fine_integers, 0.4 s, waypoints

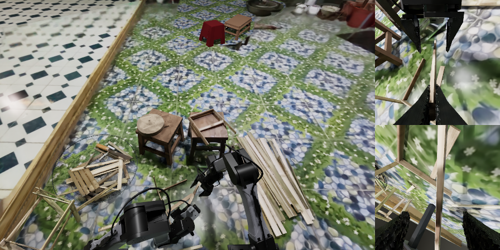R 325 -99 164, -21 62 -75, -58 -70 -41, 67. L 217 -45 220, 78 -36 -52, -60 -68 -42, 7. Camera -86 -13 1187, 67 -4 -74, -3 -100 2
32528,-9897,16350,-24035,6929,5364,6670,21680,-4459,22006,-24051,12342,-15187,693

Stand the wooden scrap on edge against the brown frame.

32592,-9854,16400,-24118,6846,5364,6676,21648,-4565,22317,-24169,11985,-15425,0
